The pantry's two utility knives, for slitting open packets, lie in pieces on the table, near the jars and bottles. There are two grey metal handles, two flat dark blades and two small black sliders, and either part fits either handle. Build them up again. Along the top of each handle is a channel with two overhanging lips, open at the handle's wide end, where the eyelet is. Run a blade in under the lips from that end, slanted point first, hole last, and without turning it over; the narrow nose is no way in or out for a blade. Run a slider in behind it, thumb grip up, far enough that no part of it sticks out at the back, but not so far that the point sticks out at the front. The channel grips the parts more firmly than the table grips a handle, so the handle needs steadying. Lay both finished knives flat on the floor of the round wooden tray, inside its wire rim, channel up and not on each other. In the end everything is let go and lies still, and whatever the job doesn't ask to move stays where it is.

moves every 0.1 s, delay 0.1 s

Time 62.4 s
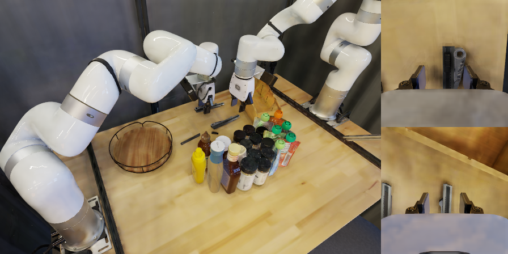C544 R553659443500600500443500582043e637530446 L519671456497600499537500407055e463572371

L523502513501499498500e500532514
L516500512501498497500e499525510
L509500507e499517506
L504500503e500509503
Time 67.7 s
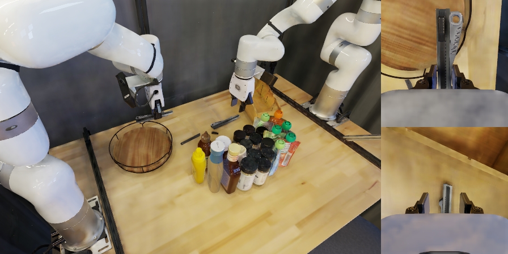C544 R553659443500600500443500582043e637530446 L463649413499600501537501407022e429528329

L474508465e487495470
L478507470500498499490e489497474
L483507475e491498479
L488506482e493499485
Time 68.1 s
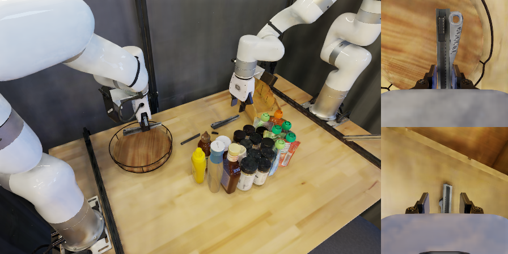C544 R553659443500600500443500582043e637530446 L454652401500600500539500408022e424527319

L493503489e496500492
L497501495e499500496
hold
hold
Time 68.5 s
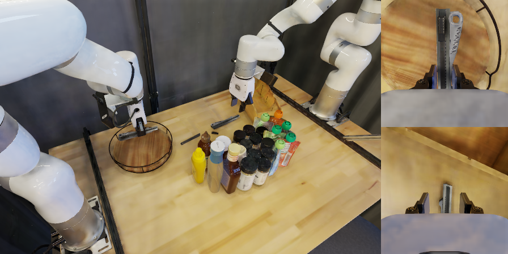C544 R553659443500600500443500582043e637530446 L453653398500600500539500408022e423526317

hold
hold
L500512501e505500510
L500534501e513502528
L499542496e514503534
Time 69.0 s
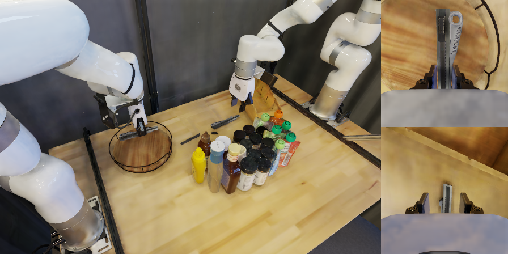C544 R553659443500600500443500582043e637530446 L453657401501600503540502408022e424527319

L500526492497501501490e508502520
L500507496
hold
hold
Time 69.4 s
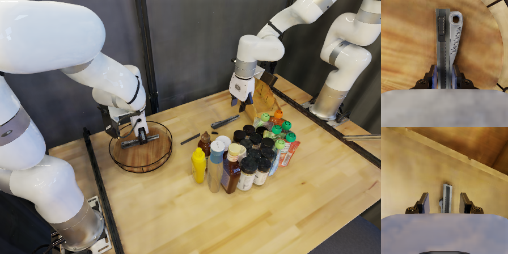C544 R553659443500600500443500582043e637530446 L453664398500600500539500408022e427527326

hold
L500500500500500500516
L500500500500500500516
L500500500500500500514
L500500500500500500505
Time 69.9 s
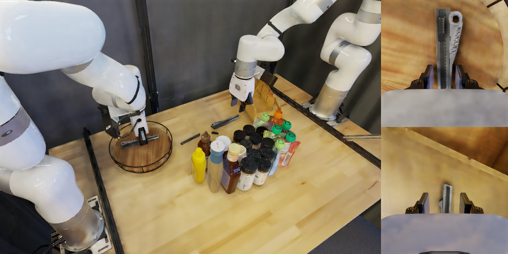C544 R553659443500600500443500582043e637530446 L453664398500600500539500408036e427527326

hold
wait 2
L500494500
L500488500
L501486502
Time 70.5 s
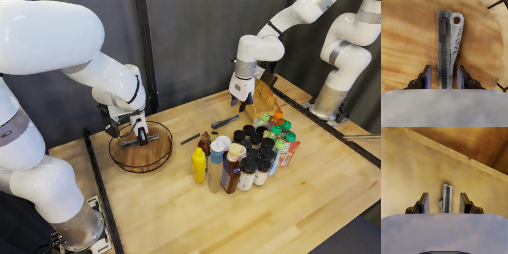C544 R553659443500600500443500582043e637530446 L453662398500600499539500408037e426527324

L501486501501500500491
L500485501501500500491
L500484501501500500493
L501484502
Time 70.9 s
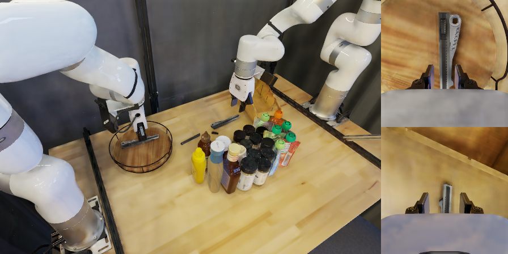C544 R553659443500600500443500582043e637530446 L453656398499600500539500408029e425527319

L501486502
L500493502
L500498501
hold
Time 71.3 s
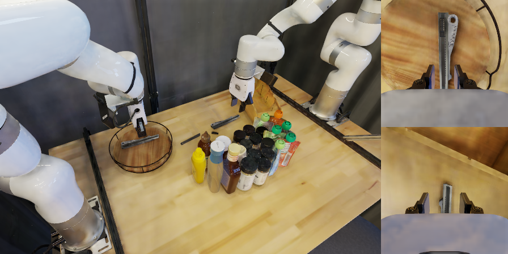C544 R553659443500600500443500582043e637530446 L453653398500600501539501408028e424526316

hold
L504500501e501500504
L517500505499497500500e504500511
L535501509500494500500e508501521
L551502511500494500500e512503528
